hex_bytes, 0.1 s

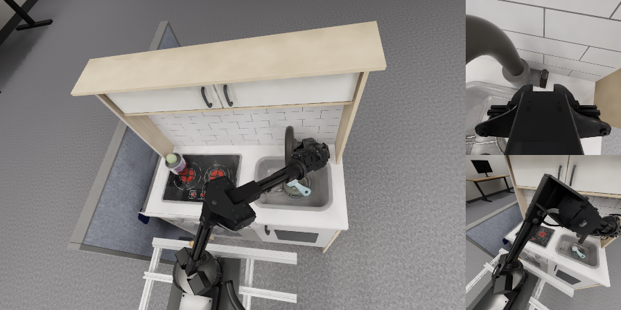R 69 664 372, -5 76 65, 100 0 9, 24. Camera 746, -21 85 48, 97 24 0

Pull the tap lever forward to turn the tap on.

81180682A8008008008E2
